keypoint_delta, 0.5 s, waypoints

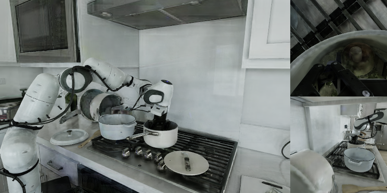R 74 413 1024, -14 96 25, 96 7 27, 57. Camera 489, 0 17 99, 100 0 0

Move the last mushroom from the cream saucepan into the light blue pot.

R501500500502500501494500499
